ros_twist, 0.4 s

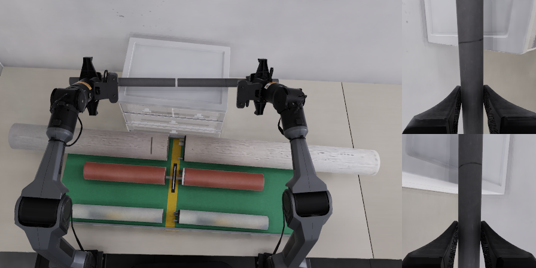R 526 -192 278, 65 28 -71, 73 4 68, 27. L 503 266 281, 69 -6 -72, -72 -2 -69, 27. Camera -15 0 1124, 39 -5 -92, 2 -100 6

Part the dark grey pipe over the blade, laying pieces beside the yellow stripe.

right_twist: {linear: {x: -0.115, y: 0.003, z: 0.000}, angular: {x: -0.01, y: 0.15, z: -0.02}}
right_gripper: {position: 0.000}
left_twist: {linear: {x: -0.099, y: -0.001, z: -0.002}, angular: {x: 0.00, y: 0.15, z: -0.03}}
left_gripper: {position: 0.000}
